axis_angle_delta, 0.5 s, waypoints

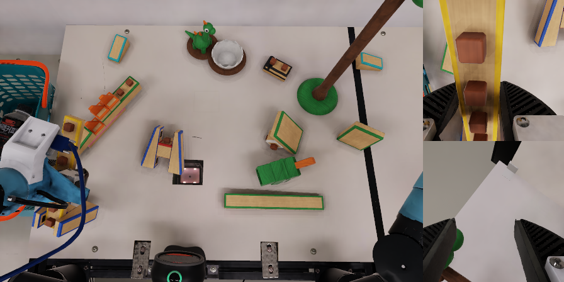R 280 -390 338, 82 -52 23, -14 -57 -81, 59. L 216 252 138, 35 -5 -94, -30 -95 -6, 33. Camera 117 -22 690, 28 1 -96, 1 -100 0

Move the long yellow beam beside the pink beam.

right position: 0.0 0.0 0.0; rotation: -0.83 0.55 0.12 0.5; gripper: 6.0
left position: -2.7 -0.4 -2.1; rotation: 0.24 0.76 -0.61 6.4; gripper: 0.0
